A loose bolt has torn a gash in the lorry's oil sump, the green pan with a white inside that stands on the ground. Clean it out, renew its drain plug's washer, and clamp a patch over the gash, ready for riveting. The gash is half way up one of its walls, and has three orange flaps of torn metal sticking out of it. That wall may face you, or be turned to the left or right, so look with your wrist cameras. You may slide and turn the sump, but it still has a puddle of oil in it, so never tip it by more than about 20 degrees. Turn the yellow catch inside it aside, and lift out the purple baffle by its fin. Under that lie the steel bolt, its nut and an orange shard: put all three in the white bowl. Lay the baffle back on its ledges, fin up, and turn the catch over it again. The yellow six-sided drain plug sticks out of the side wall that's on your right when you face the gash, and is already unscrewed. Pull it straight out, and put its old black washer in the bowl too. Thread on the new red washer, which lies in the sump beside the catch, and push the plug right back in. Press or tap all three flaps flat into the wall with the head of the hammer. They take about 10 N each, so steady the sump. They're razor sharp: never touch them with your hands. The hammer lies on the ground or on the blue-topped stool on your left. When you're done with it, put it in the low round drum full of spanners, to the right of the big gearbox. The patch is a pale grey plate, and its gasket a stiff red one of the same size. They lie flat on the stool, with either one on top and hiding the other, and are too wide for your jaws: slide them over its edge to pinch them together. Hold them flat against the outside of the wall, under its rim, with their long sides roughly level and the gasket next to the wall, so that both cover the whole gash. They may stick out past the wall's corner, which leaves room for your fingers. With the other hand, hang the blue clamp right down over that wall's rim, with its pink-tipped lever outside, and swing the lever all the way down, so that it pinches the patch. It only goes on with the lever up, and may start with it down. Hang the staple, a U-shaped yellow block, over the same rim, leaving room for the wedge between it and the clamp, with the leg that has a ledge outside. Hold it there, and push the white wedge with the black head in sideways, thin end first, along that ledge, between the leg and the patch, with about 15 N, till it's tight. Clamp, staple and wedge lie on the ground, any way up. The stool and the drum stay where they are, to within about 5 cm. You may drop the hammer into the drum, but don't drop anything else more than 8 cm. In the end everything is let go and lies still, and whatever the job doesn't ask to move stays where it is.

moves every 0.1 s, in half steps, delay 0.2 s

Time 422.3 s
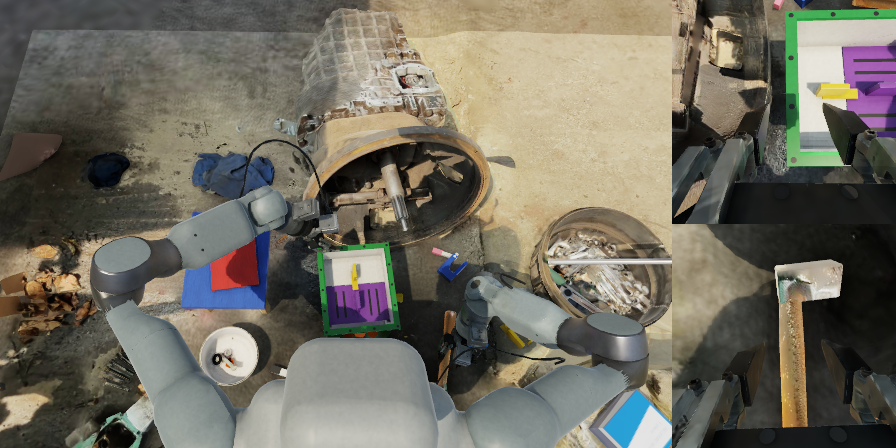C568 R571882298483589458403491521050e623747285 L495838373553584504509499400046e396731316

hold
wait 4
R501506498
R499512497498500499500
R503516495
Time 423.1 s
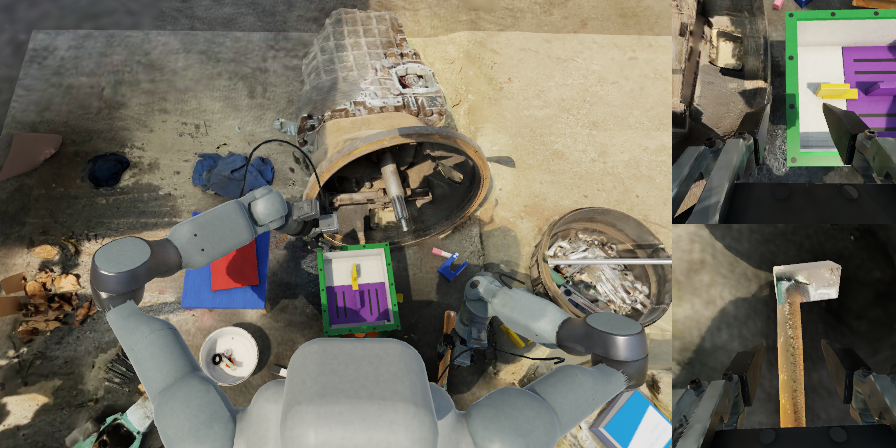C568 R570882298482589458403490521050e622747286 L495838373553584504509499400046e396731316

R503516493497500496500e489498523
R505516494e488494525
R506510501
R507510499499502497500
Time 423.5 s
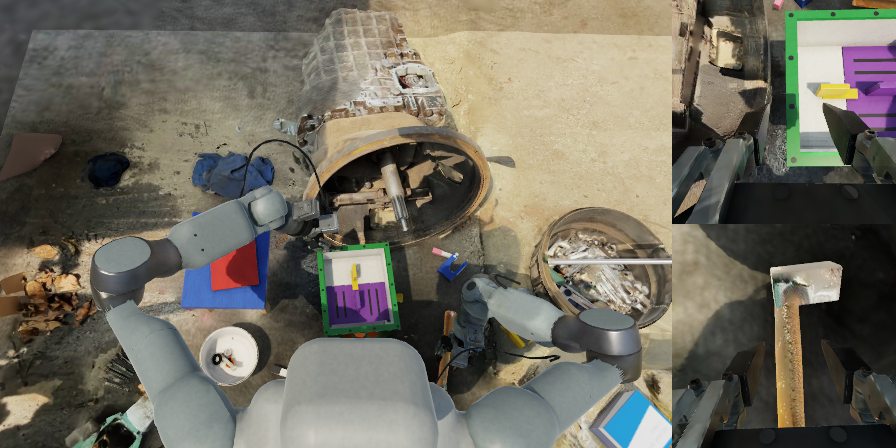C568 R569885296483589457403491520050e621748288 L495838373553584504509499400046e396731316

R505512498
R503516495499502497500e488498521
R505516494e486496524
R506514496497500496500
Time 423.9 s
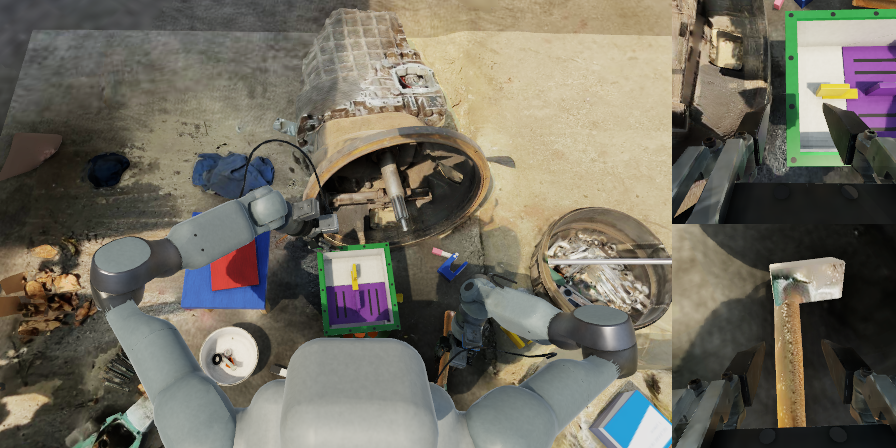C568 R569887296483588456403492522050e619748290 L495838373553584504509499400046e396731316

R507510499
R504510500
R505512494
R502514492e490498517
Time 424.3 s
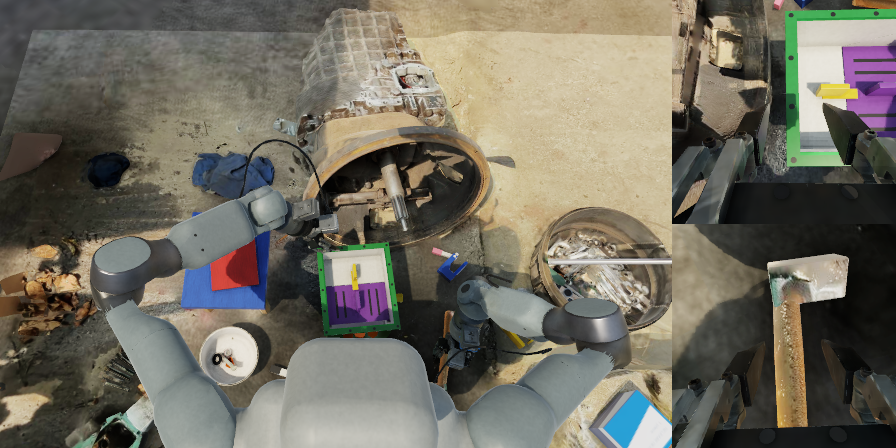C568 R569889295484588456403494522050e616748294 L495838373553584504509499400046e396731316

R502516492e485496522
R506516496
R507510499
R505510498
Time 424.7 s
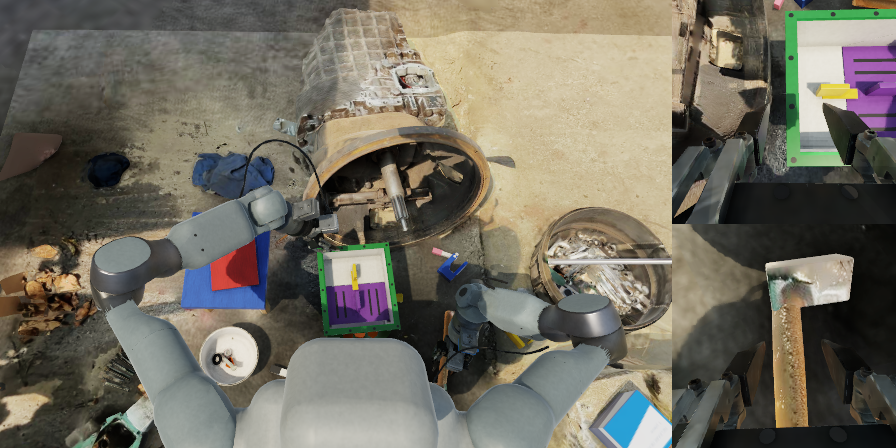C568 R569892294484588455403493522050e615749295 L495838373553584504509499400046e396731316

R503512495
R502514492e488498516
R503514495e486496520
R507510499
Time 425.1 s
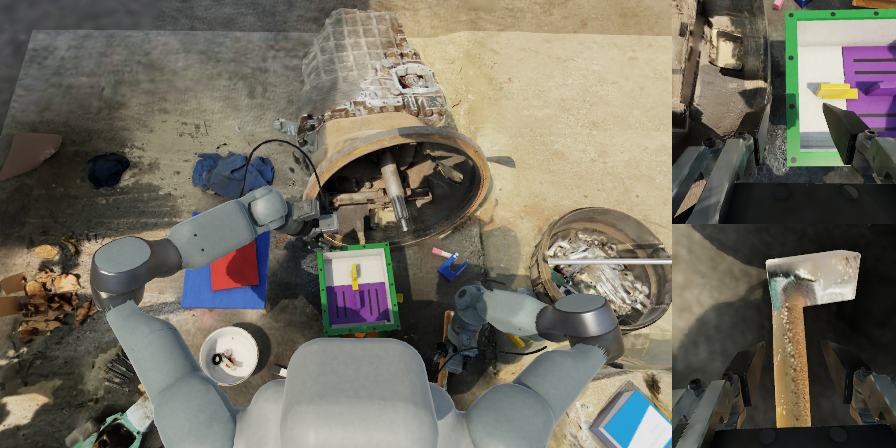C568 R568894293483588455403493523050e614749296 L495838373553584504509499400046e396731316

R506506501
R504504500
R500500500
hold
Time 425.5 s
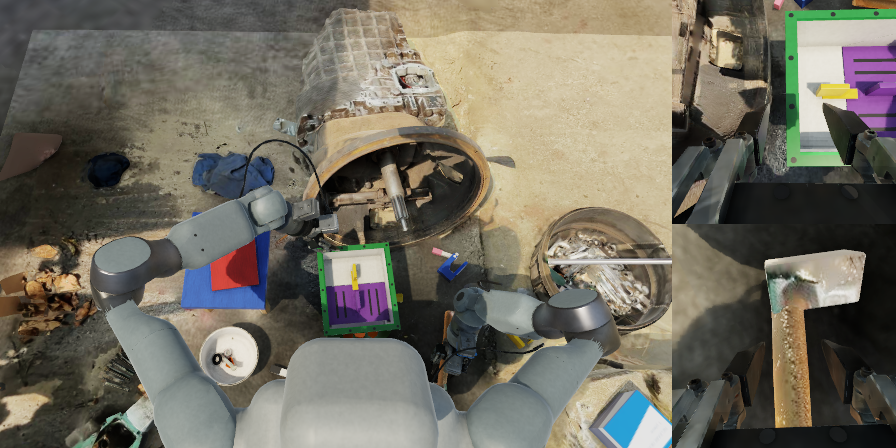C568 R568895292484588455403494522050e612749298 L495838373553584504509499400046e396731316

hold
hold
hold
R502500501500500500460 L506510501501500498494
R502500501500500500460 L512520503501500498494
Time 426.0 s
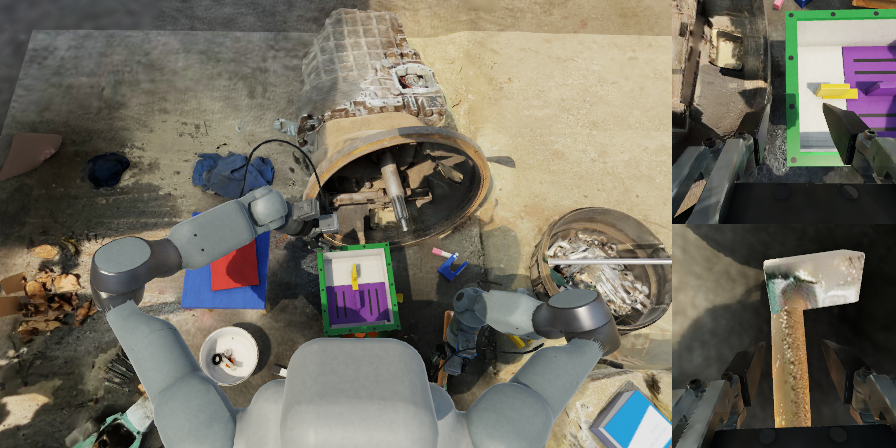C568 R568895292484588455403494522044e612749298 L495838373554584505510499400045e396732316

R502500501500500500461 L515528501
R499500502499500502474 L515528501
R499500502499500502474e489490519 L515528501
R500500500500500500474e487488523 L513526500
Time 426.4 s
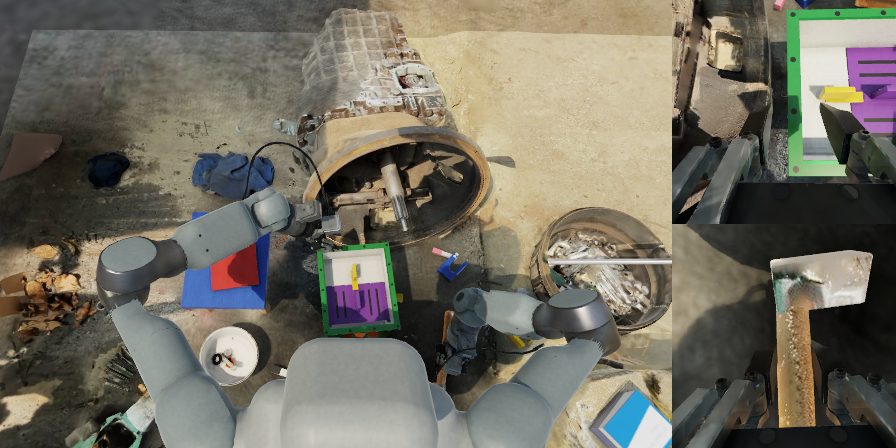C568 R568895292484588455403493522027e612748299 L498842374554584505510500400041e398734317

L507516499
L502506501
hold
hold
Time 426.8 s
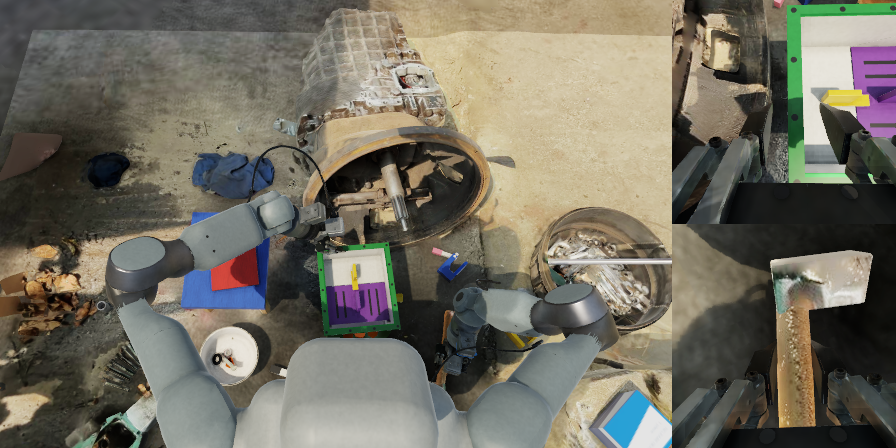C568 R568895292484588455403494522027e611747301 L499845374554584505510499400041e400735318

R500488500
R498476499
R493468501499502502490
R491468500
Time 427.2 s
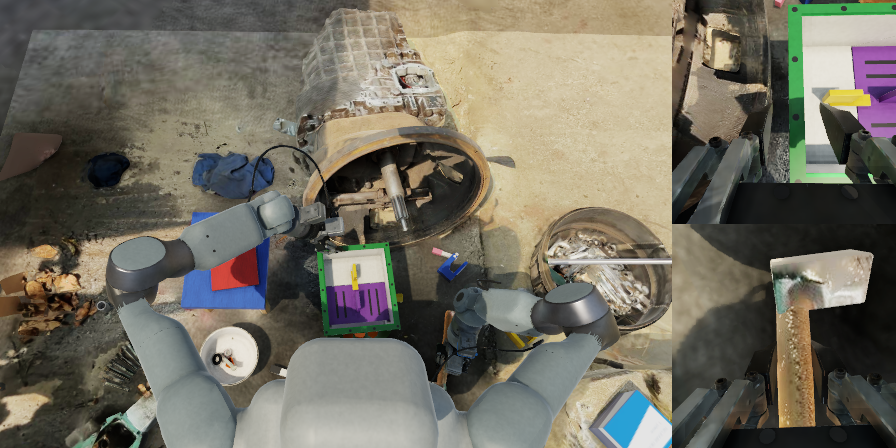C568 R569892292485588455403494522027e612745300 L499845374554584505510499400041e400735318

R491468500501502503490
R492466498e510468507
R490466497e506468510
R492476498499502502490
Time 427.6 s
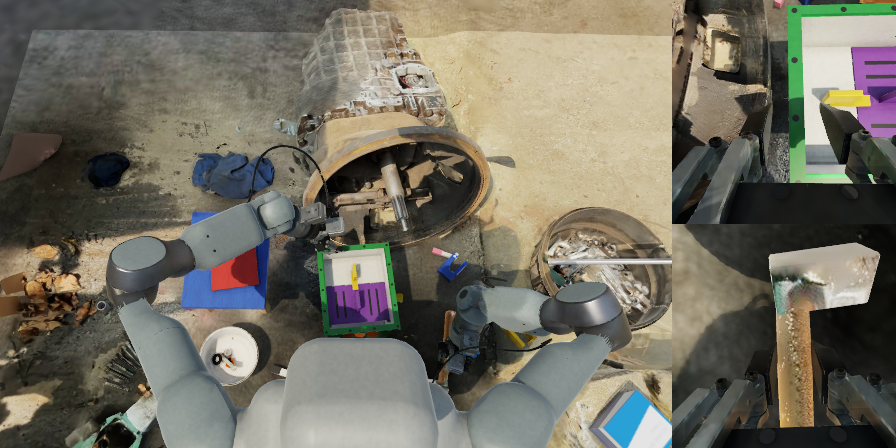C568 R568886292483588456403494524027e615741300 L499845374554584505510500400041e400736318

R483482498502510501490
R477482498502514501490
R468478498501516503490
R465480503503516504490
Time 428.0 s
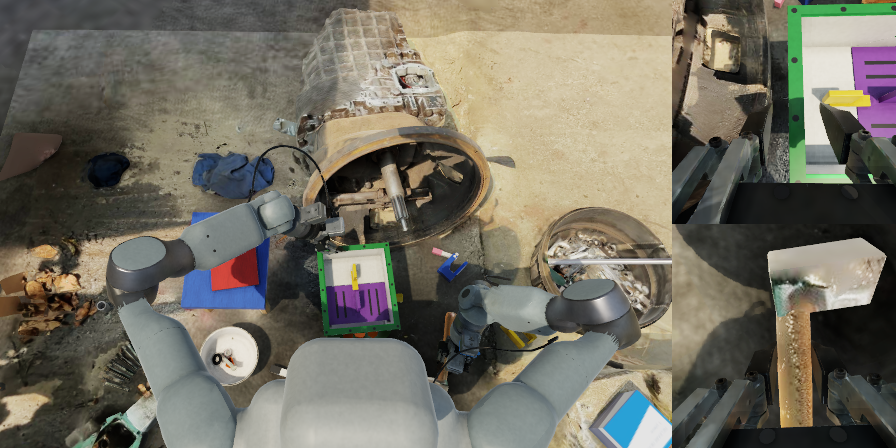C568 R566884292481589458405494529027e617738300 L499845374554584505510500400041e400736318

R477486502503510504490
R476488499503512504490
R469488500504518502490
R462488500503518504490e508494493
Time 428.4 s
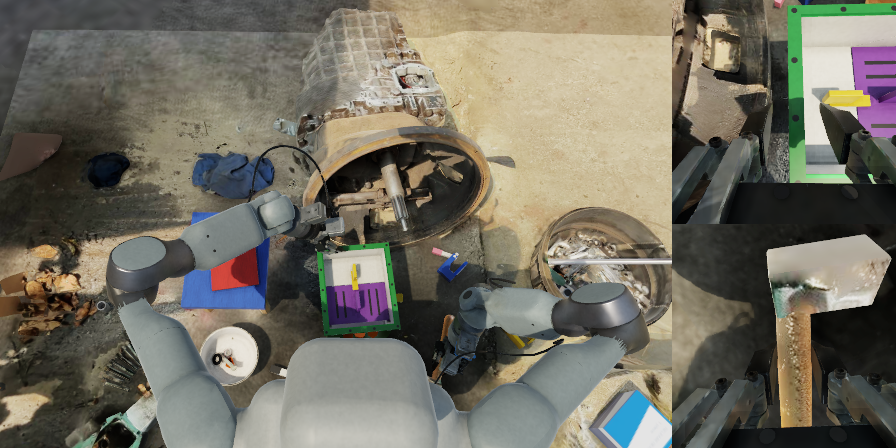C568 R562881293476590463409492540027e619736297 L499845374554584505510500400041e400736318

R468488498501514503490
R470490497503516504490
R470488499503518504490
R463488498503520504490
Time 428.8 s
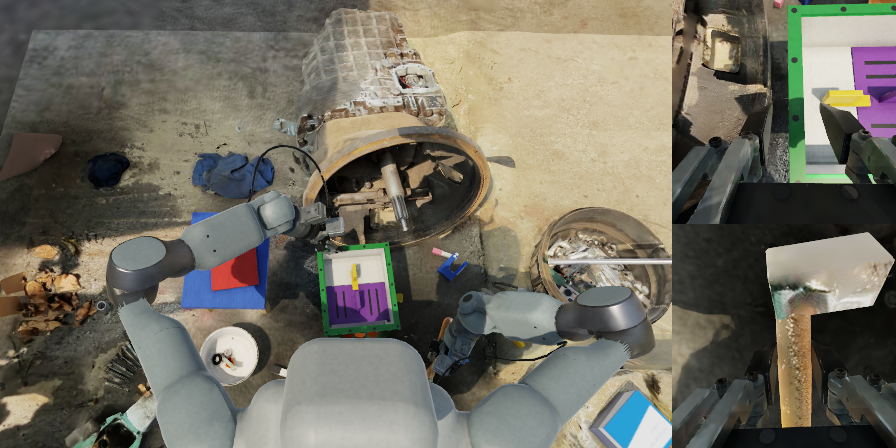C568 R557880293472590468414491550027e621735295 L499845374554584505510500400041e400736318

R465488499503516504490
R466488497503514504490
R465488499503518504490
R461486499503520504490
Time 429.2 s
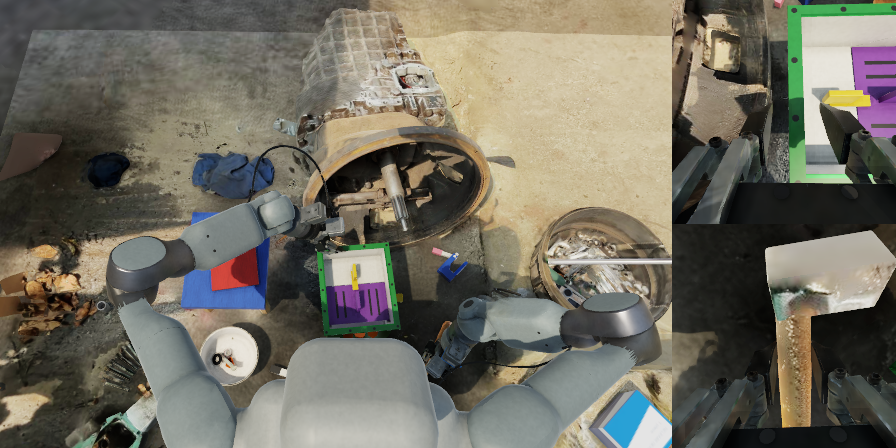C568 R551878293467591475422489562027e623735292 L499845374554584505510500400041e400736318

R468488498503514504490
R466488497503514504490
R464488501503518504490e511508477
R461486499503520504490e512510475
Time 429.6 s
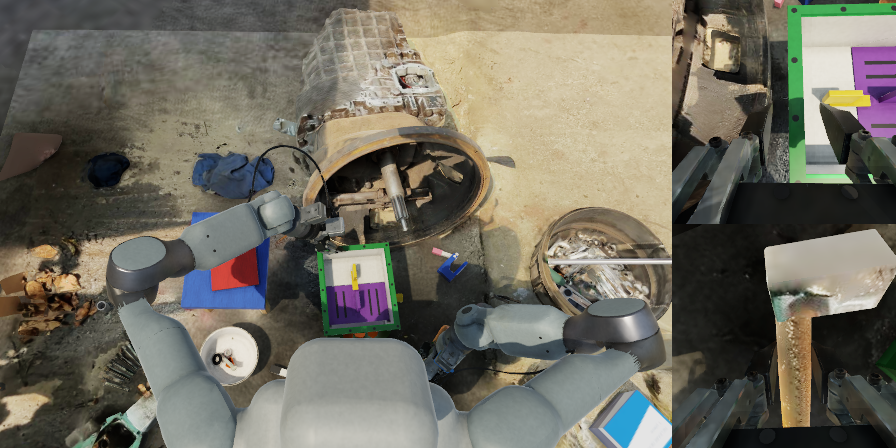C568 R547877294464591480429487569027e625736290 L499845374554584505510500400041e400736318

R466486497503516504490
R466486497504514506490
R464488501505518504490
R462488500503520504490
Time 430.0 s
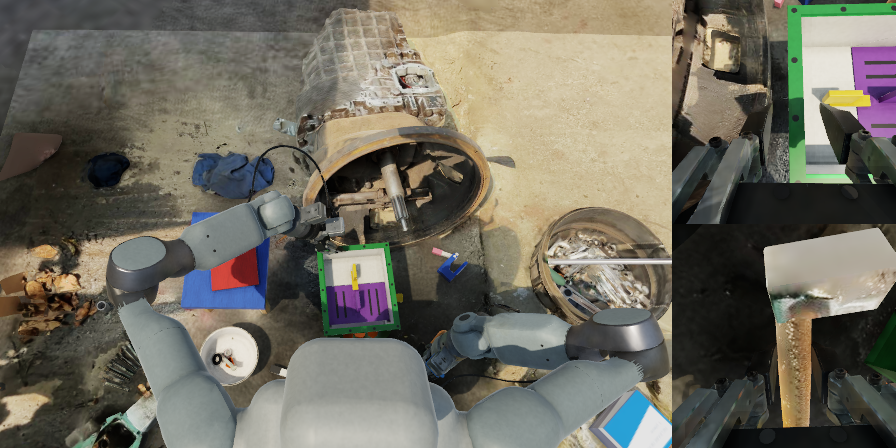C568 R542876294461591487439484577027e626737286 L499845374554584505510500400041e400736318

R463486498502516505490
R465486499503514504490
R466486501504518502490
R461484499505518504490
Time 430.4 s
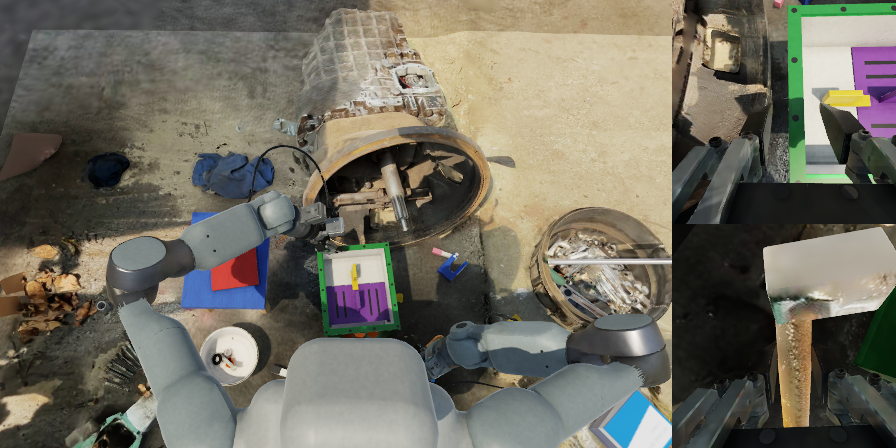C568 R536874294460591496451482585027e627739284 L499845374554584505510500400041e400736318

R464486496502514505490
R466486497503516504490
R466488501505518503490
R459484498505516504490
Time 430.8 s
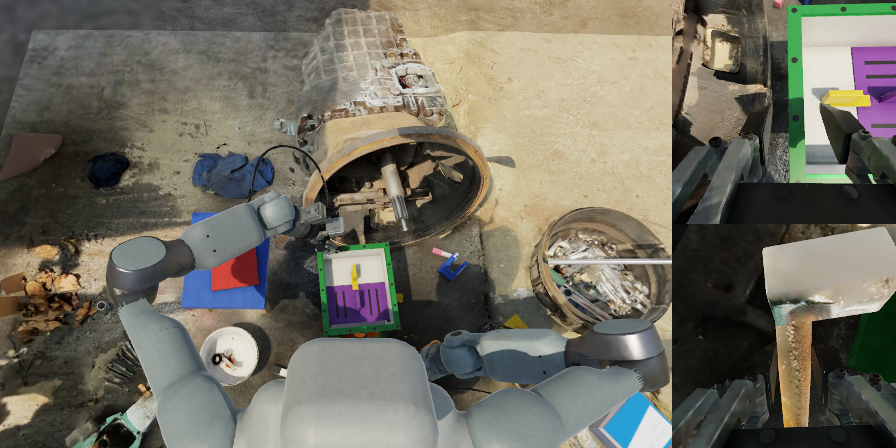C568 R532873294459591502461480590027e627741282 L499845374554584505510500400041e400736318

R461486497502514505490
R465486499502512505490e499518484
R471488501503512504490e499518484
R471486501503512504490
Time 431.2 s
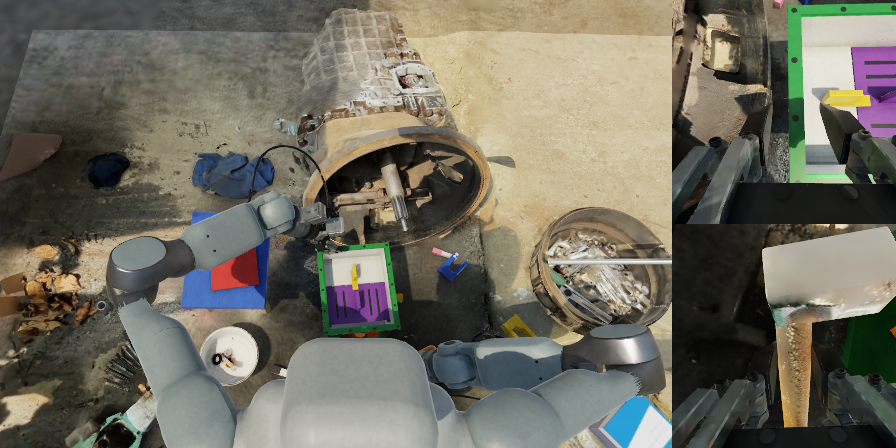C568 R527872294459591510473478594027e626744280 L499845374554584505510500400041e400736318

R471488500503510504490
R471488500503510504490
R473488500503508504490
R478488500503506504490
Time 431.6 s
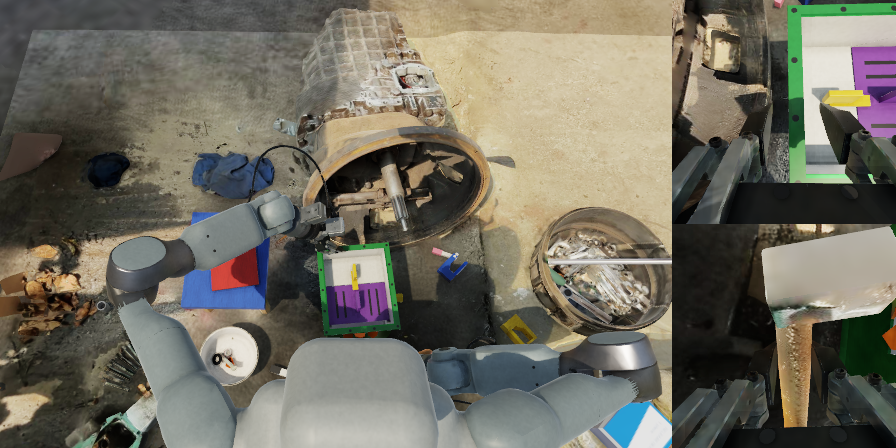C568 R524871294459590514480476595027e626747278 L499845374554584505510500400041e400736318

R479490501503506504490
R479490501503506504490
R478490500501506503490
R478488500501506503490
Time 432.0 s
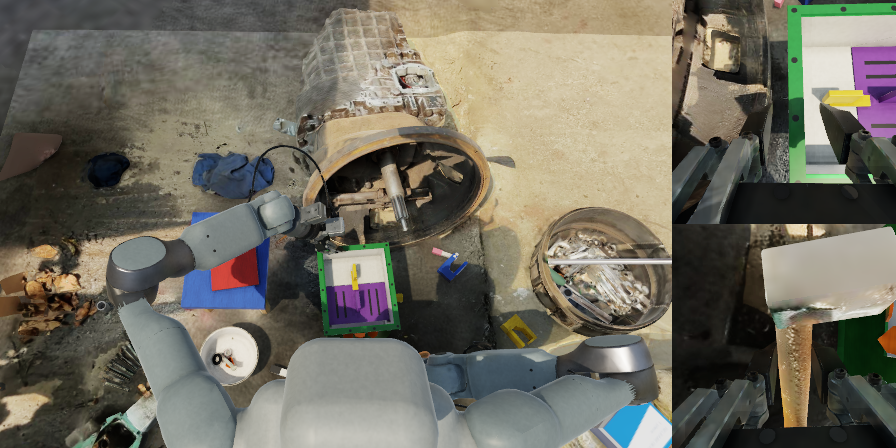C568 R522870294460590517485475596027e625749277 L499845374554584505510500400041e400736318

R477488502503504504490
R479490503503504504490
R479490503503506504490
R479490501503506504490
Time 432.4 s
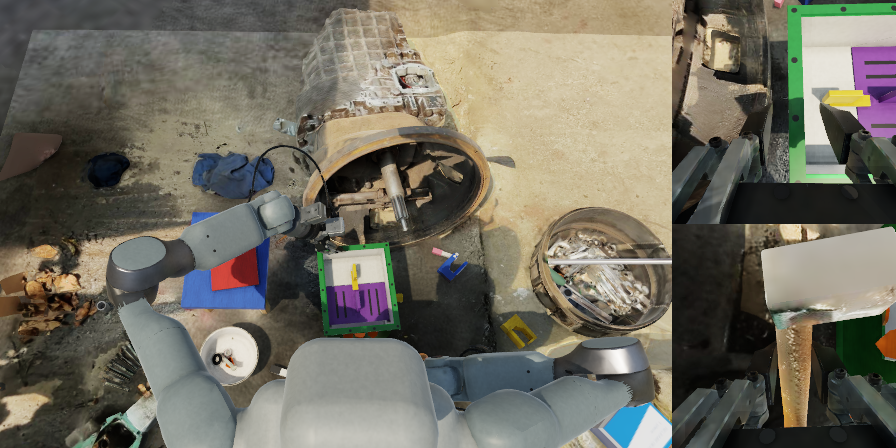C568 R520870294461590519489474596027e625751277 L499845374554584505510500400041e400736318

R478488500503506504490
R478488500501506503490
R478488500501506503490
R481490502
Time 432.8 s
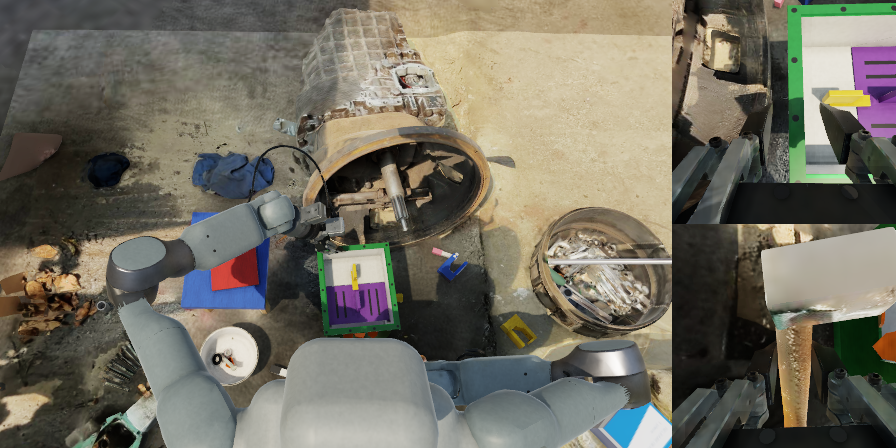C568 R518870294462590522493474596027e624753276 L499845374554584505510500400041e400736318

R486492502
R489492504
R489492504
R489492504
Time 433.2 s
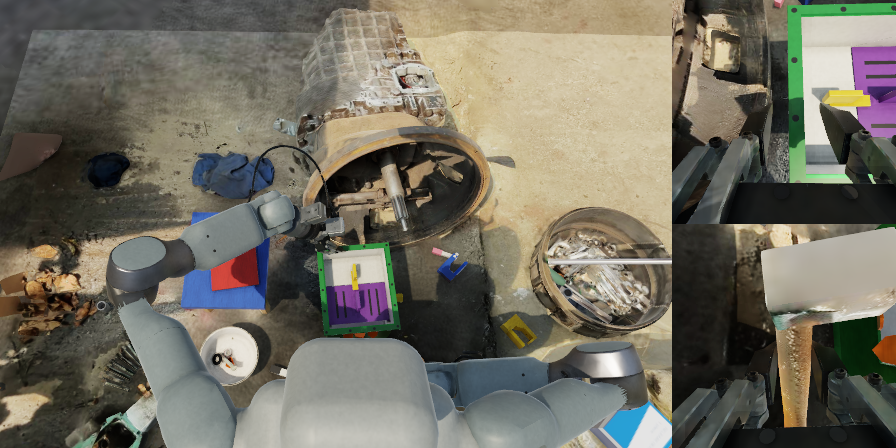C568 R517869294462590523495474596027e623754276 L499845374554584505510500400041e400736318

R490492502
R495494502
hold
hold
hold
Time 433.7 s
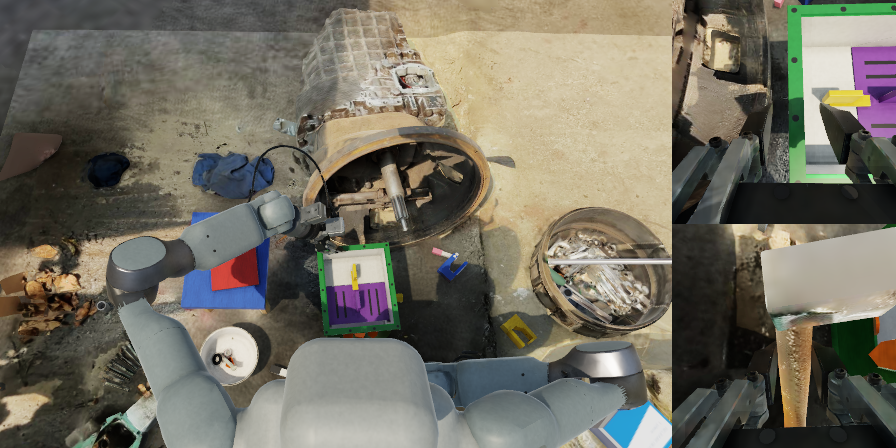C568 R516868294461589523495473596027e623754276 L499845374554584505509500400041e401736318

hold
R502512501500502500490 L504508500
R502524501499506497490 L509514500
R506534501497510496490 L512518499
R511530496497508496490 L506514501
R524522496498506495490 L505514503
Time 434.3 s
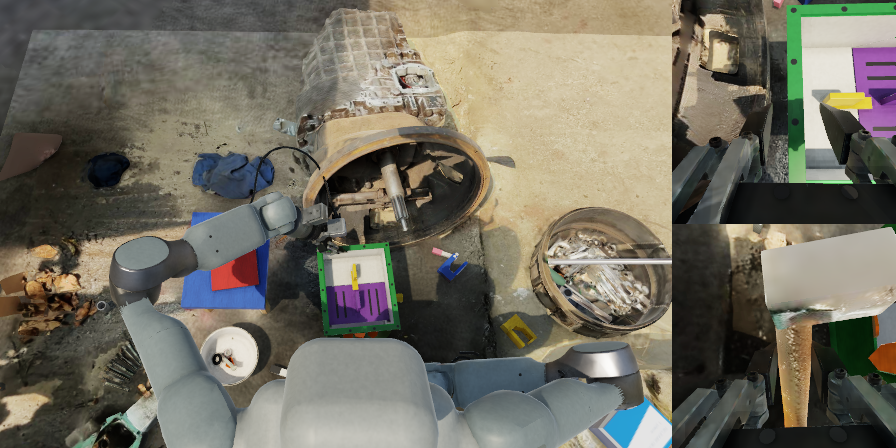C568 R515871295461589525499473596027e622755275 L501847374554584505509499400041e402737318

R531516500498506495490 L505514503
R537516502497506496490 L509516500
R534514503 L506514501499498502500
R529512500499504497490 L506514501
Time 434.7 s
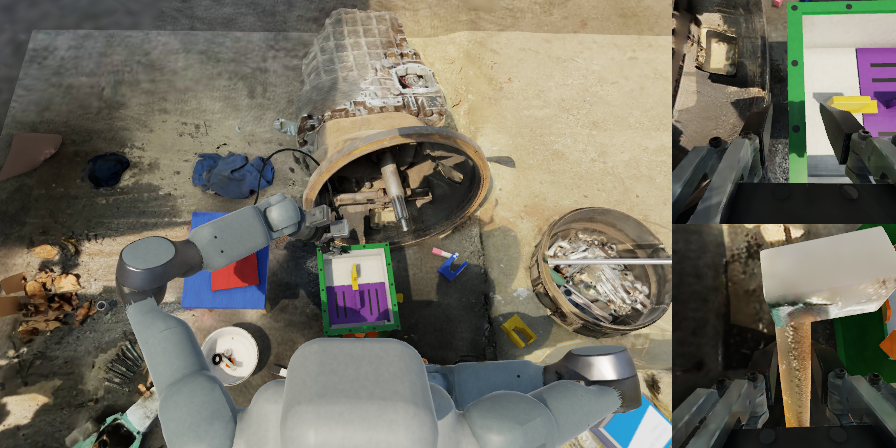C568 R519873296464590525502474596027e622756274 L502850374554584505509499400041e404739319

R527510500500504496490 L506512501
R524510501e504490506 L506510501
R524508501497504496490e503490508 L505508503
R523508502 L505508503
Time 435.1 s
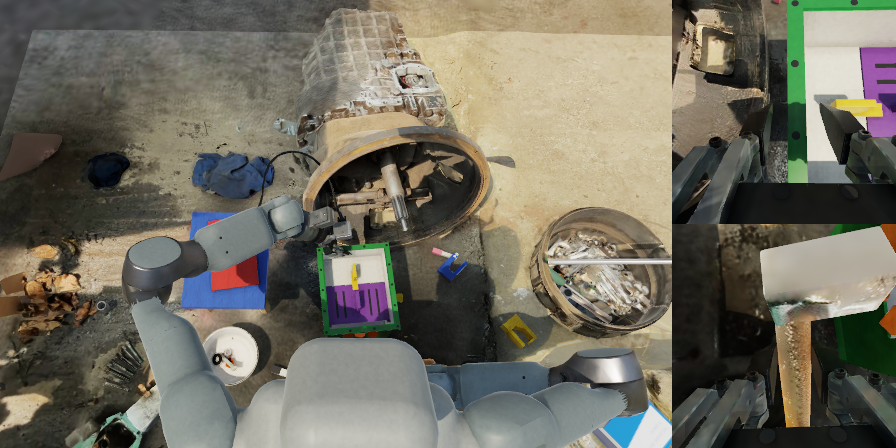C568 R523874296465590526504474596027e624754273 L504852374553584505510499401041e406740319

R524510501 L504508500
R521510497499502497490 L503506499
R524510496 L503506499
R524512496497504496490 L504506502
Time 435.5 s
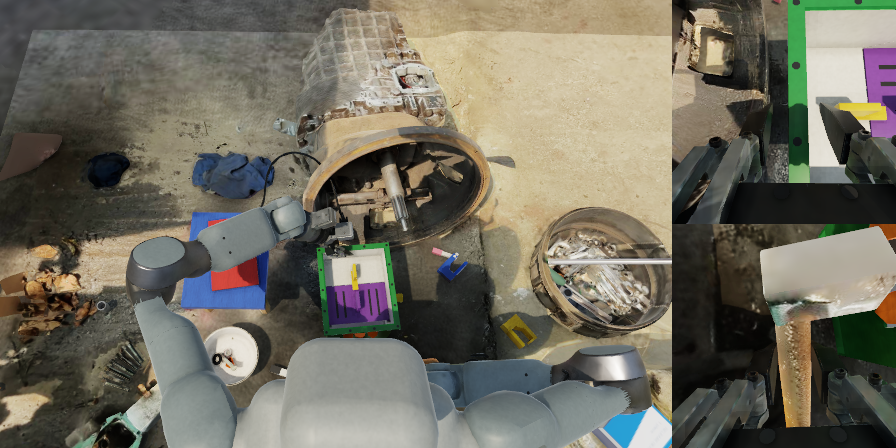C568 R525874297465590527506474596027e624753274 L505854374553584505510499401041e407741320

R522512495497504496490 L504506502
R522512495 L502506501
R526512492498502495490e502492510 L503506499
R525512494498502495490e502492510 L504506500
